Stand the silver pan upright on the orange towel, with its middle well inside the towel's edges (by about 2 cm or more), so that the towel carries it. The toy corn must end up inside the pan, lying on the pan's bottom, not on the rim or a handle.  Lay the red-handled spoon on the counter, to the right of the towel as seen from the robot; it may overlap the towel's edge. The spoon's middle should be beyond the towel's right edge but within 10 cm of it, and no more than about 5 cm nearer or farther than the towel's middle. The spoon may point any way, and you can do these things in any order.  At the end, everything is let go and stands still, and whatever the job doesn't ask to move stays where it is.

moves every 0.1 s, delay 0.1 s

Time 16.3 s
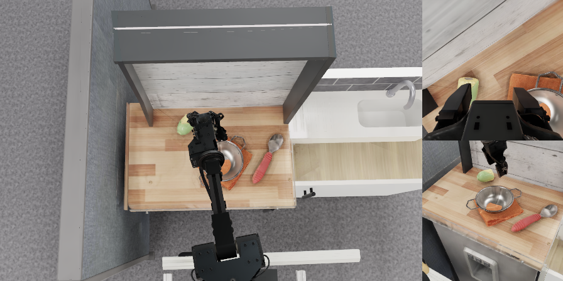C578 R490730310501597526420485558055

R468527506493508502500
R486535504495505500500
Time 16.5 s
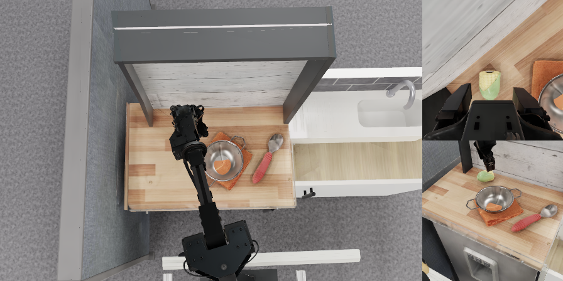C578 R483734312500598522424486564055

R497535504497501500500
R503525504
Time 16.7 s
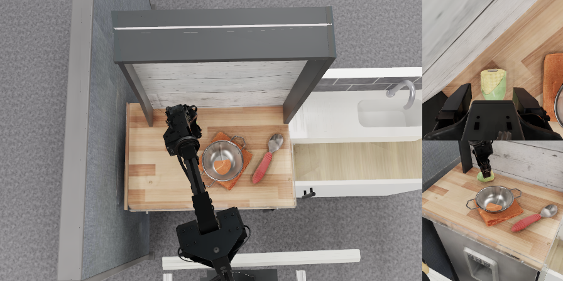C578 R482741312501598519425488565055

R505517504
R504507503
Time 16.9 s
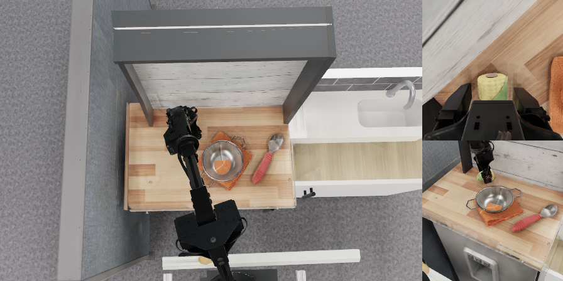C578 R482744313501598518425489565055

R503502501
R502500501
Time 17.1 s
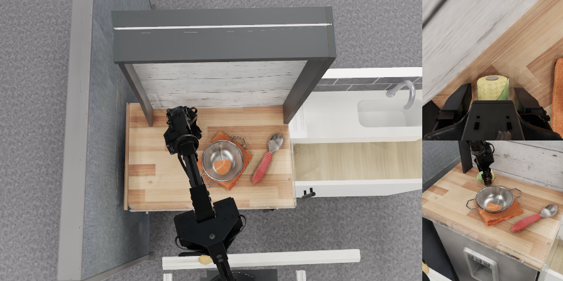C578 R482745313501598518425489565055

R502500501
hold
R502499501
hold
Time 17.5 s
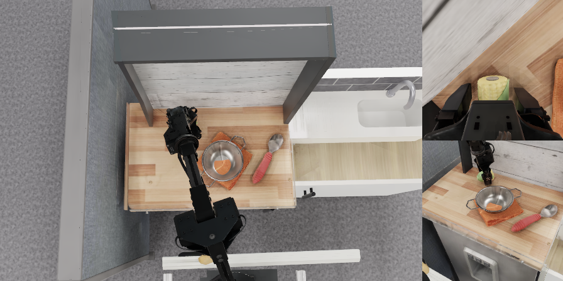C578 R482745313501598518424489564055

hold
R501500501500500500460
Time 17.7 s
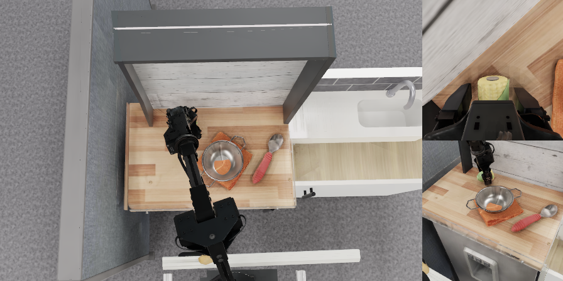C578 R482745313501598518424489564055

R501501500500500500460
R501500500500501500460
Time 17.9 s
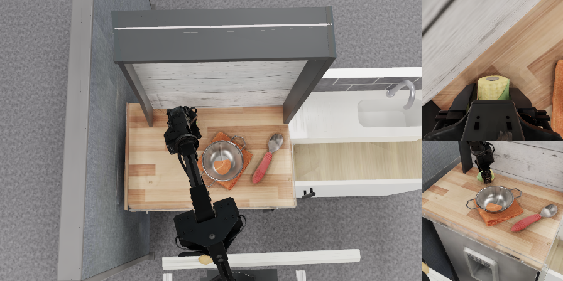C578 R482745313501598518424489564033

R501500500500500500468
R501500500500500500468
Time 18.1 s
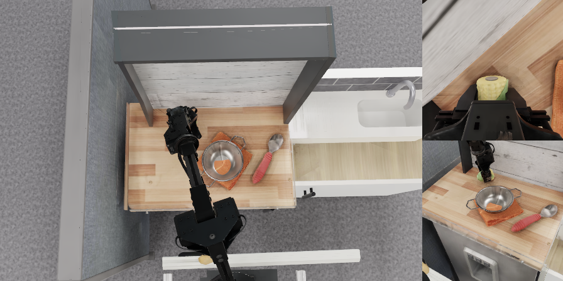C578 R482745313501598519424489564032

R499500500500500500468
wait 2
R501488499
R500477498
R513468485
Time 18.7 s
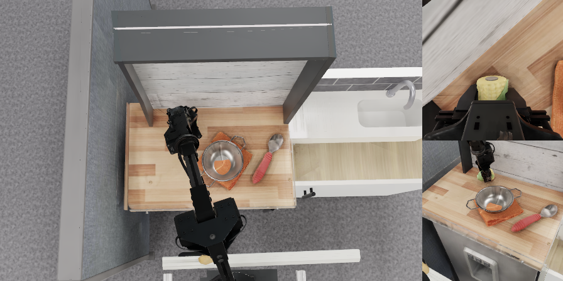C578 R482743313501598519424489564032

R526462472
R539470460
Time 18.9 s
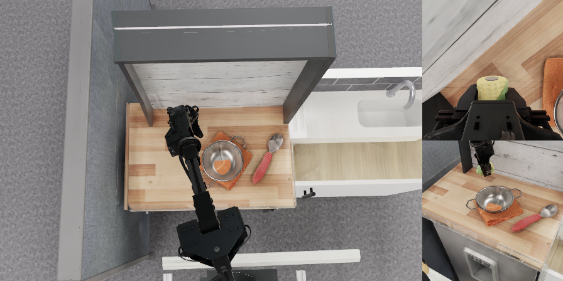C578 R486735308501598521423487563032

R544480457
R540498461
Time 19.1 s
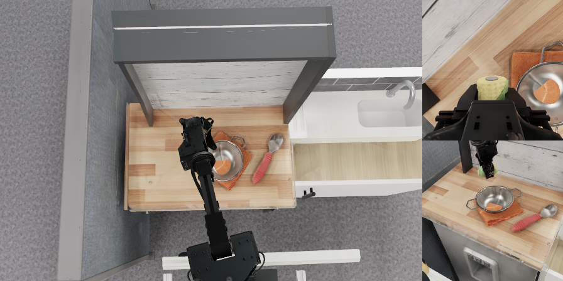C578 R493732301501598519423489563032

R533511470
R519523481
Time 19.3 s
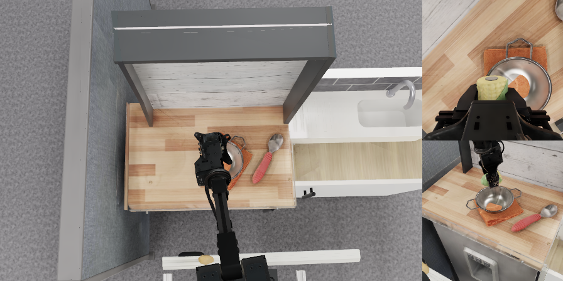C578 R502734293501598519423489563032

R509529491
R501522497
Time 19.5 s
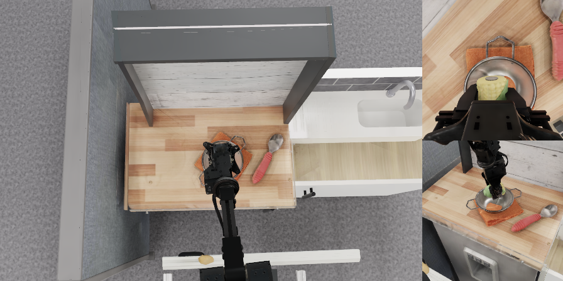C578 R504738292501598522424487563032

R500519495
R500508499
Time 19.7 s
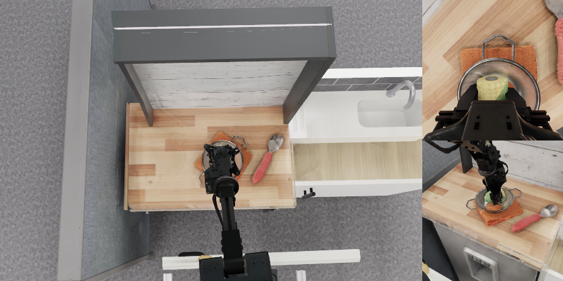C578 R504741291501598520424488564032

R500503499
R500502499
